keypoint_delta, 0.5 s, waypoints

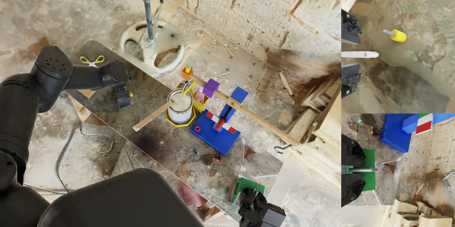R 293 853 21, 26 68 69, 93 2 -36, 12. L -239 969 547, -12 89 43, -96 0 -28, 35. Camera 995, 0 93 36, 100 0 0

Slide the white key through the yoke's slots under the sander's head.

R500501499512498498489498507 L500507503502499500493500498
